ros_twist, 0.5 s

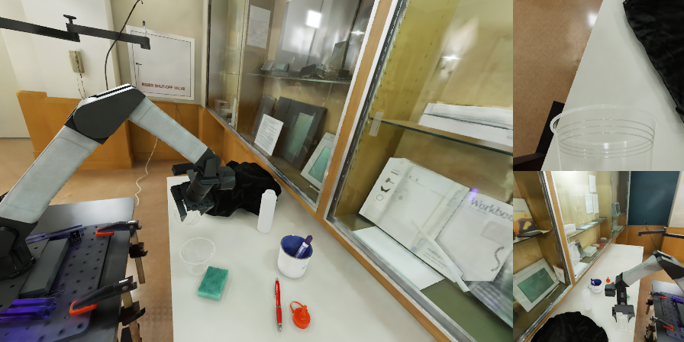R 377 126 72, -18 57 -80, 96 27 -3, 64. Camera 283 -463 527, 43 80 -41, 90 -42 13

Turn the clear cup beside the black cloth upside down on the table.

twist: {linear: {x: 0.019, y: -0.025, z: 0.022}, angular: {x: -0.63, y: -0.23, z: 0.16}}
gripper: {position: 0.061}
